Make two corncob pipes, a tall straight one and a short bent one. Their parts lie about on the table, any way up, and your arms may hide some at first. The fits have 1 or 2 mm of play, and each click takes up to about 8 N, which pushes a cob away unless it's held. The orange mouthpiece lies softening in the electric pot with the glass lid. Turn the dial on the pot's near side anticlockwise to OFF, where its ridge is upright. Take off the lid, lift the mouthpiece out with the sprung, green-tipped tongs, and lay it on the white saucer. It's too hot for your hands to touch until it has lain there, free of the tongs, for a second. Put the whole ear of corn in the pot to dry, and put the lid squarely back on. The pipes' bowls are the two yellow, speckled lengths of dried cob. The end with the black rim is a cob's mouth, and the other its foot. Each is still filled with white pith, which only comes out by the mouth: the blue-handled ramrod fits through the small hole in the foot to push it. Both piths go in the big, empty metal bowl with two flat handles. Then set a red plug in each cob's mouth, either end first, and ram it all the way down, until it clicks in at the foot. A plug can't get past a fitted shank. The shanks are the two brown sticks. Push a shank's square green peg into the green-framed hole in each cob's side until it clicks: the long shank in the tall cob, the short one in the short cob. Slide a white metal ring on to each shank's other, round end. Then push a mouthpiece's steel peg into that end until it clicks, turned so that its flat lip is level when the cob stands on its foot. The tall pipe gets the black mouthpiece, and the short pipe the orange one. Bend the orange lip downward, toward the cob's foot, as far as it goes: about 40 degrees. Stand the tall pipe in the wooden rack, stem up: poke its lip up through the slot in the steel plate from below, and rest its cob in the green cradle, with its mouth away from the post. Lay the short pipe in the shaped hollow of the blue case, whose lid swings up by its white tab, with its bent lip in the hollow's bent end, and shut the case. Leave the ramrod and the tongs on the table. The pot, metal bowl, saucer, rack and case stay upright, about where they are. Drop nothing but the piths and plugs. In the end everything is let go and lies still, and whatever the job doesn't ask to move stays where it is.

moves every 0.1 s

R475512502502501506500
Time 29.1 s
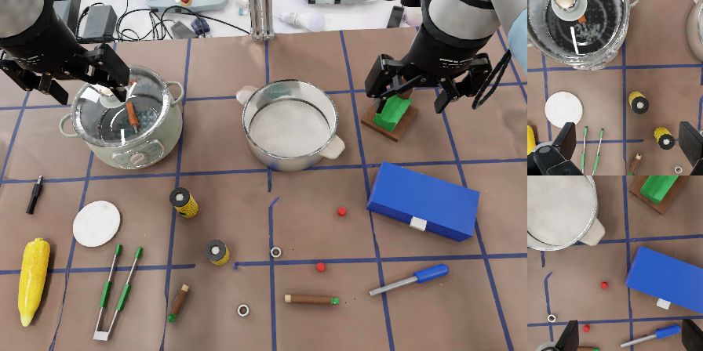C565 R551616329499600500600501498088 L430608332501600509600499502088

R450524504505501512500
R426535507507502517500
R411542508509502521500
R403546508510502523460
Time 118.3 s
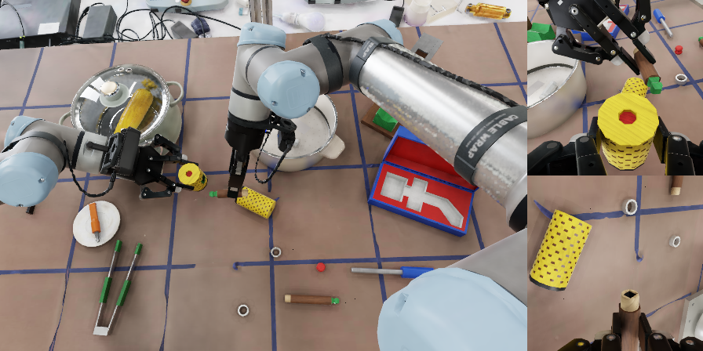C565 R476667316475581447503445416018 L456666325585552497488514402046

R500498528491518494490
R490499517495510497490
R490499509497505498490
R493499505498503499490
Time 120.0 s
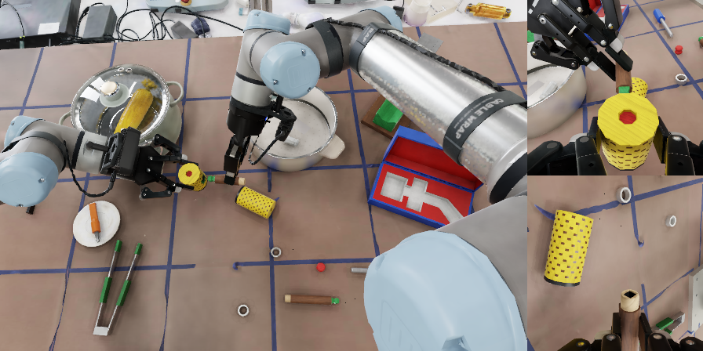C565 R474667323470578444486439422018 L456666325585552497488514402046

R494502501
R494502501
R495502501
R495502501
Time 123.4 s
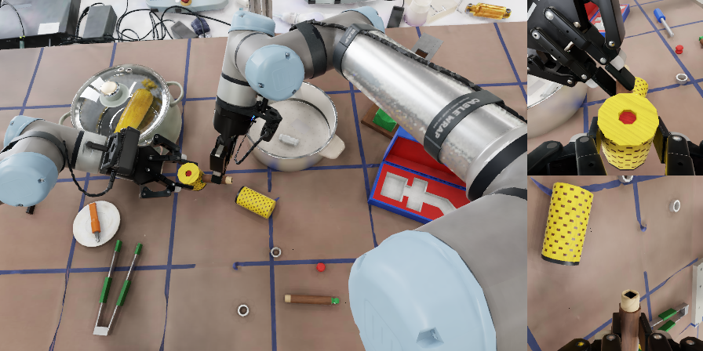C565 R467667324470578445486440421018 L455666325585552497488514402046

R497501500
R497501500
R497501500
R497501500
R497500500
R497500500
R497500500
R497501500
R497501500
R497501500
R497501500
R497501500
R498500500500500500519
R499499500500500500519
R500499501500500500519
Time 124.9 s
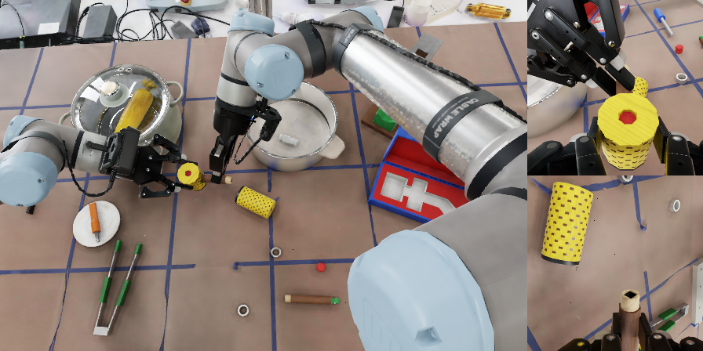C565 R467667324470578445486440422018 L455666325585552497488514402046

R501498501500500500519
R501499500488501502517
R501501499475502503500
R501502499463503505500
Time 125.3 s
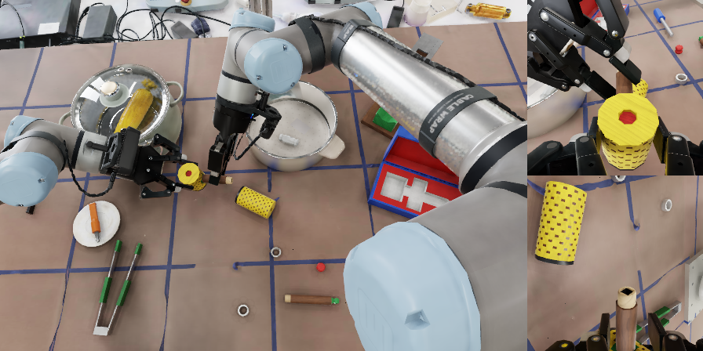C565 R467667324469573439486433427037 L455666325585552497488514402046

R500502499454504506500
R500501499450504507500
R500500500449505507500
R500500501455504506500
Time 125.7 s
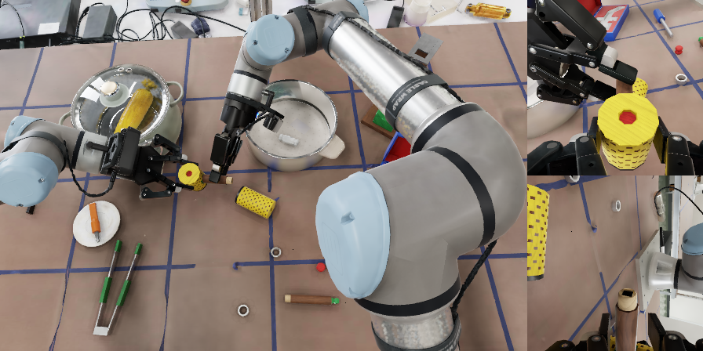C565 R467667323465547419488412454036 L456666325585552497488514402046

R500500501461504505500
R500500501473503504500
R501501501483502502500
R501501501491501501464
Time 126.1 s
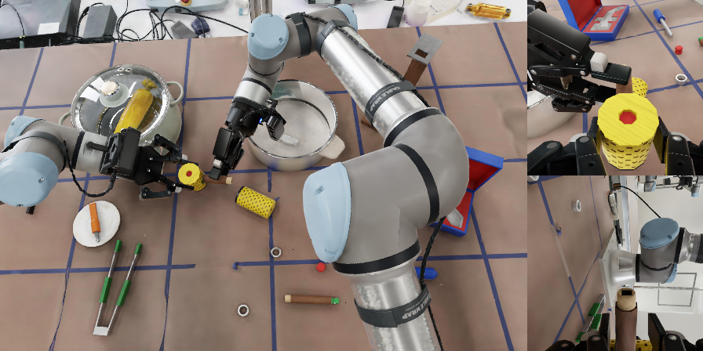C565 R467666323461519410491402484036 L456666325585552497488514402046

R501502501495501501464
R501502501498500500464
R501502501
R501502501499500500473
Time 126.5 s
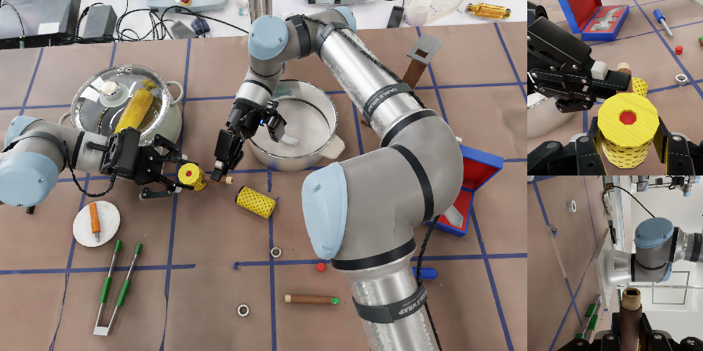C565 R467667323460516409491401487018 L456666325585552497488514402046

R500501501500500500483
R500501501500500500483
R500501500500500500483
hold
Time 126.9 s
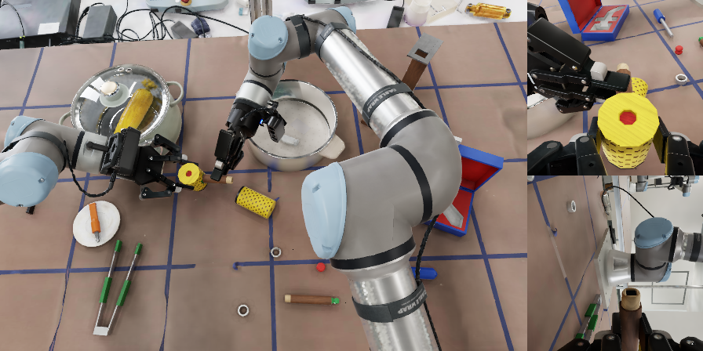C565 R467667323460515409491401487018 L456666325585552497488514402046

hold
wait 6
L500500501500500500526
L499500501500500500526
L499499501500500500526
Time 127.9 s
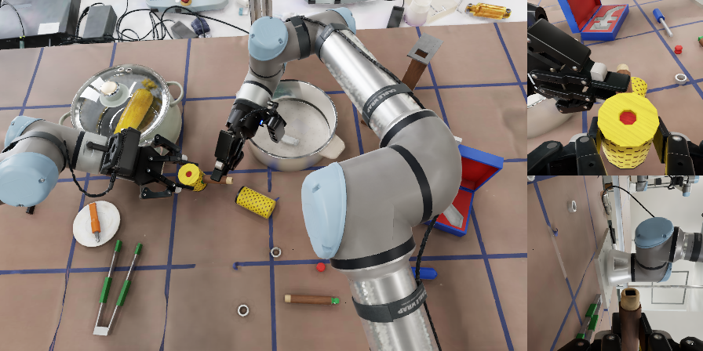C565 R467667323460515409491401487018 L455666325585552497488514402046

L499499501500500500526
L499499500500500500519
hold
L485492500
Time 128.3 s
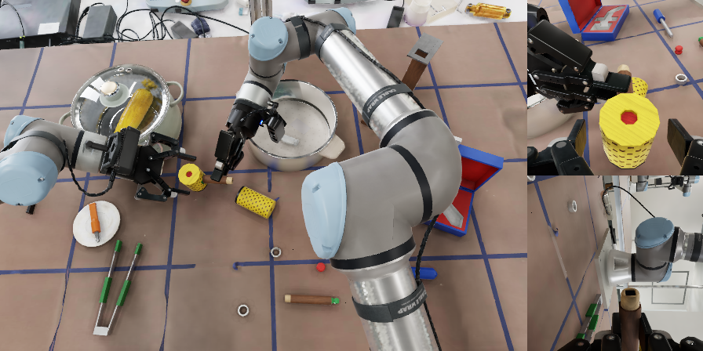C565 R467667323460515409491401487018 L455666325585552497488514402072

L471483501
L465478497501501501500
L463475492502502503500
R521491508508498515490 L487484471504507509500
